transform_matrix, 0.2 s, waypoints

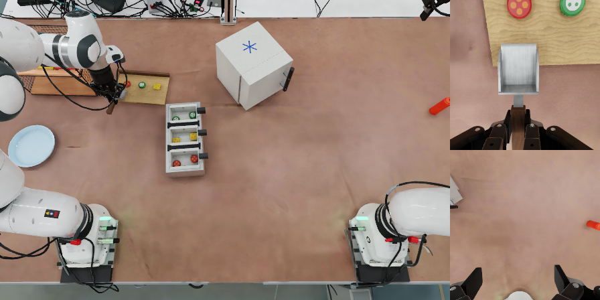R 474 -533 502, -4 0 -100, 7 -100 0, 89. L 475 482 87, -29 2 -96, -11 -99 1, 19. Camera -90 27 1044, 34 0 -94, 0 -100 0
right matrix: 0.996 0.074 -0.041 0.474 0.074 -0.997 -0.002 -0.533 -0.041 -0.001 -0.999 0.502; gripper: 0.089
left matrix: 0.951 -0.115 -0.287 0.475 -0.114 -0.993 0.020 0.482 -0.288 0.013 -0.958 0.087; gripper: 0.019

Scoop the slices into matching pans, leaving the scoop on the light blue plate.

left matrix: 0.949 -0.098 -0.299 0.486 -0.093 -0.995 0.031 0.479 -0.301 -0.002 -0.954 0.066; gripper: 0.000
